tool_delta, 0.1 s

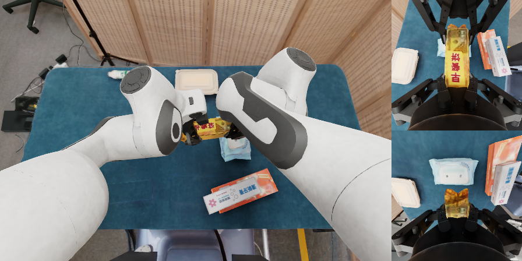R 90 651 270, -34 94 -4, 15 1 -99, 53. L -8 652 255, 34 94 4, 16 -1 -99, 50. Camera 848, -2 93 37, 100 2 0

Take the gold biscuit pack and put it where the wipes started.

R499498505499500499459 L500499499500500500467
